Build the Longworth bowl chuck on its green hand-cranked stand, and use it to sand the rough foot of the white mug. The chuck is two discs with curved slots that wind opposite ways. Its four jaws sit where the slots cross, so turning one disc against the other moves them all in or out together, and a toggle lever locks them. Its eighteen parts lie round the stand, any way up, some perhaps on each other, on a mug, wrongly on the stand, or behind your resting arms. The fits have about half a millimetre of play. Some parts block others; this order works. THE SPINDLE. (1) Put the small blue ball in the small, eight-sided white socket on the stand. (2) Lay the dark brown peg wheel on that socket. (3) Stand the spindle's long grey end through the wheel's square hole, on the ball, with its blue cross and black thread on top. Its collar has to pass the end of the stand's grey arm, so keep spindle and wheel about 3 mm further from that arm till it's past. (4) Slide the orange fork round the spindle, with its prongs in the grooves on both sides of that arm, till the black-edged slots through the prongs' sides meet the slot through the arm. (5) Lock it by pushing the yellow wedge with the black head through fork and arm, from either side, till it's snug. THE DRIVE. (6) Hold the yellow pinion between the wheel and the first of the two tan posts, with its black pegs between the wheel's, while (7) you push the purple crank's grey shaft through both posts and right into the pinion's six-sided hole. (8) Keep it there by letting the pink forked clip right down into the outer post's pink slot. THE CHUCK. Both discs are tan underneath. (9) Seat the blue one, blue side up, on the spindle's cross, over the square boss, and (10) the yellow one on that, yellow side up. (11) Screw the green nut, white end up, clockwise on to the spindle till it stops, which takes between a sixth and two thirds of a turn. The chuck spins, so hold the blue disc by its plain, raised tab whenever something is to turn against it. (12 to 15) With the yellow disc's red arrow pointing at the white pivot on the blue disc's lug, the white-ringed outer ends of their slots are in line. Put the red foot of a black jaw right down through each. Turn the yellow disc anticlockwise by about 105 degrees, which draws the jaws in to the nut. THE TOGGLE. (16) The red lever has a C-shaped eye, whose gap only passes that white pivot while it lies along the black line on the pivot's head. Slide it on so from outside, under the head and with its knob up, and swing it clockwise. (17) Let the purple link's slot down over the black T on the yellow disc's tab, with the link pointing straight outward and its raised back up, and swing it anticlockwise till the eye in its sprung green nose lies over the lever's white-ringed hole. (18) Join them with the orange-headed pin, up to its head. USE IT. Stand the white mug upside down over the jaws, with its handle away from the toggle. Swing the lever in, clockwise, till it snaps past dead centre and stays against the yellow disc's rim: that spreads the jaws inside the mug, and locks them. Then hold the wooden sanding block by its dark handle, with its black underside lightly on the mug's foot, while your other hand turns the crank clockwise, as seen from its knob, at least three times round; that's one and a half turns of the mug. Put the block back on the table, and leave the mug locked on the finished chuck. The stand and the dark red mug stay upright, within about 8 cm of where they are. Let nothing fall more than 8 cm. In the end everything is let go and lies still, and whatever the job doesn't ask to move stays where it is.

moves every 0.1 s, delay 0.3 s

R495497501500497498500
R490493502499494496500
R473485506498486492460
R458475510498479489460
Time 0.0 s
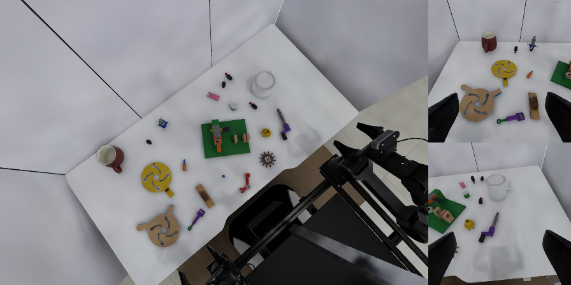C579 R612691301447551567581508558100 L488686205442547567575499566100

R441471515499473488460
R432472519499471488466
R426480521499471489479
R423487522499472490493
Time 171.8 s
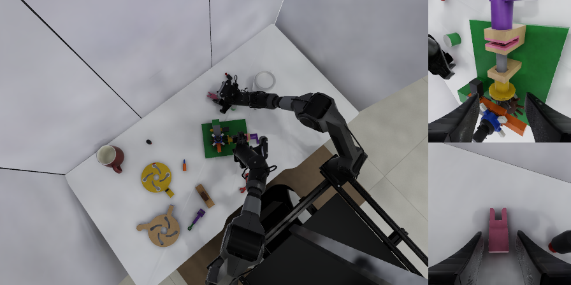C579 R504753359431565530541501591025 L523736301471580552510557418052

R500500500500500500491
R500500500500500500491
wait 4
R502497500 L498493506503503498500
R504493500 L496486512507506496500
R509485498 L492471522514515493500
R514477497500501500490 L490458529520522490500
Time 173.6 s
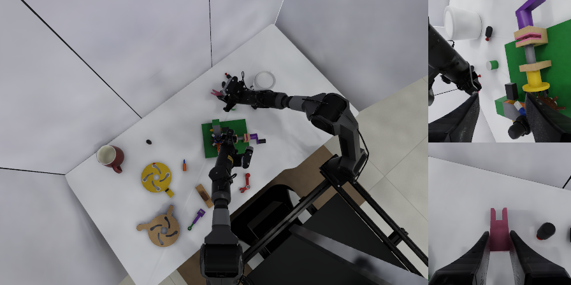C579 R509741357432565534551509585021 L519728302526563573489577437052

R523473497475531513490 L504503498500503498500
R523475493474531513490 L502503500
R523480488472530513490 L501503500
R522484484472529513490 L501503500
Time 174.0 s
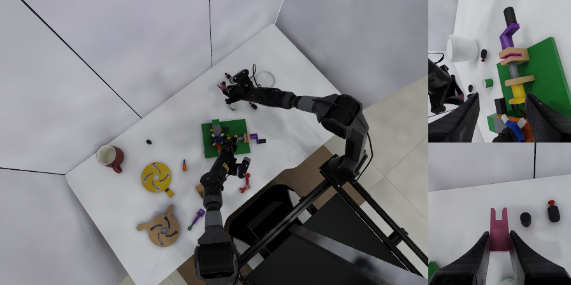C579 R516732359437565542573533559021 L522729298536561571487579439052

R522489479471527513490 L501502500
R521492476470526513490 L501502500
R520495472469526512490
R518497469468525511490
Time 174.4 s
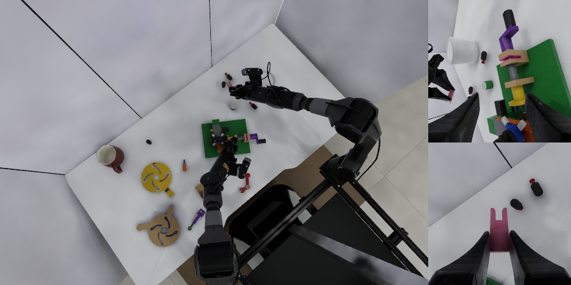C579 R523726355442569542581556520021 L522729298538560570487579439052

R517500466468524510490
R517502464467524510490
R516504462466523510490
R514505460466523509490
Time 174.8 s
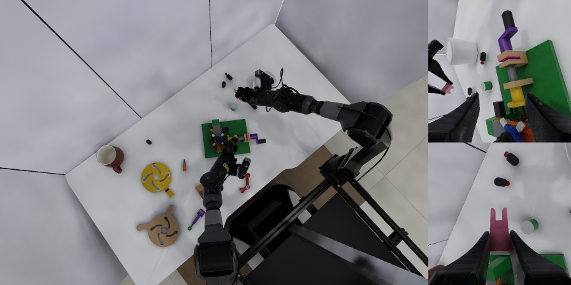C579 R529725345444576534573565476021 L522729298538560570488578439052

R513505458466523508490
R512505457465523508490
R511504457465523507490
R509502457465522507490
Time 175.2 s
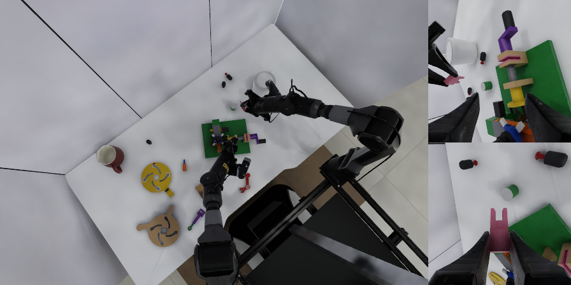C579 R533726333444580520555555437021 L522729298538560570488578439052

R507499460467521507490
R506497462469520506490
R504497468473516506490
R503497473476514505490
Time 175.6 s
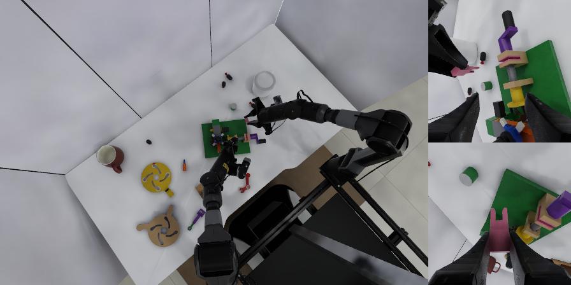C579 R536727319441581505533530410021 L522729298538560570488578439052

R502501479482510504490
R502505484487508502490
R502508490492505501490
R502510493495502501490
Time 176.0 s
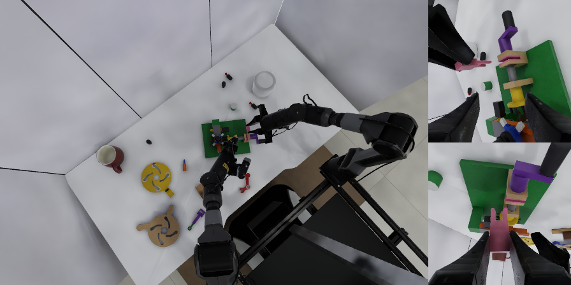C579 R537726311437577495516507402021 L522729298538560570488578439052

R502508496
R502507498
R503506499
R503506499
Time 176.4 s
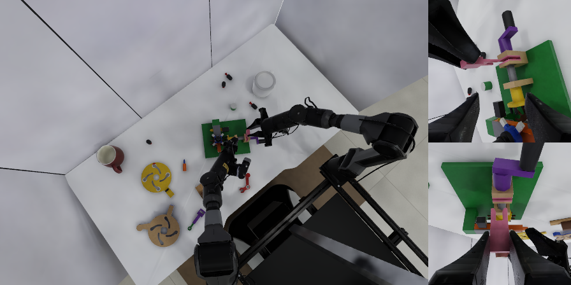C579 R536727309435576493512501401021 L522729298538560570488578439052

R503506499
R503506499
R502504499
R501502500
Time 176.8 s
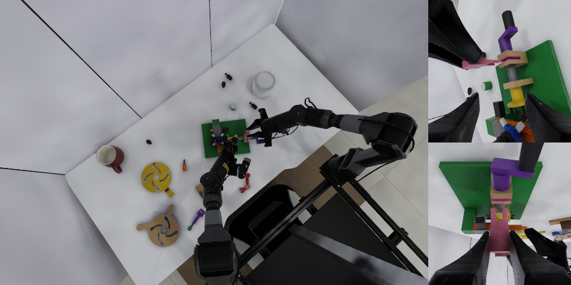C579 R536727308435576493512501401021 L522729298538560570488578439052

hold
hold
hold
R501502500
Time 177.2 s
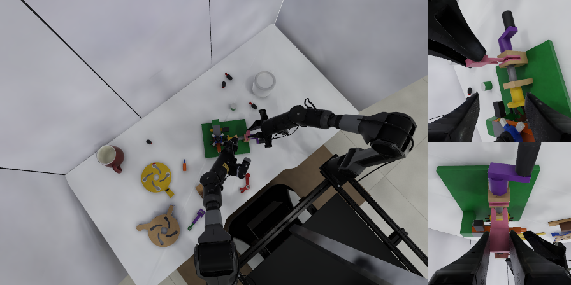C579 R537728308436576492512500401021 L522729298538560570488578439052

R502503500501501499490
R502504500
R501504501
R500504501
R499503501
R498502500
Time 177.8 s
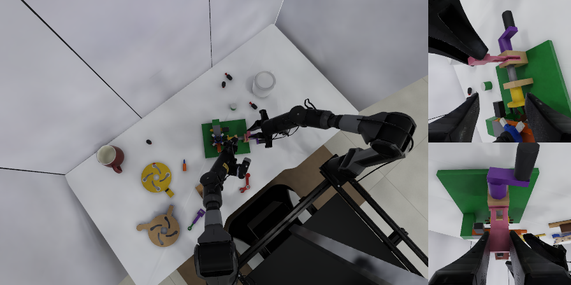C579 R538730308436577493511500401021 L522729298538560570488578439052

R498502500
R498502500
R498503500
R499504500
